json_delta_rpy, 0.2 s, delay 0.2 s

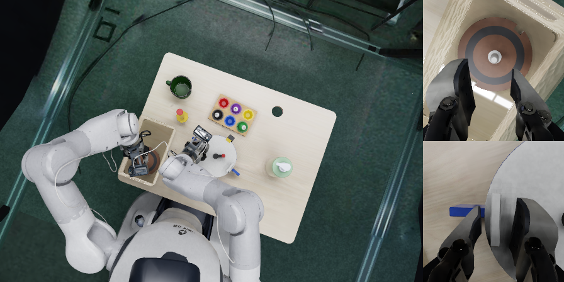R 416 59 85, 55 -18 -82, -31 -95 -1, 27. L 276 264 117, -40 -25 -88, -50 86 -1, 34. Camera 334 -13 1535, 8 3 -100, 34 -94 0

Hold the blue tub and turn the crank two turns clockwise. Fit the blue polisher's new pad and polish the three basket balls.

{"right": {"position": {"x": -0.3, "y": -0.1, "z": 22.8}, "grip": 0.22}, "left": {"grip": 0.28}}
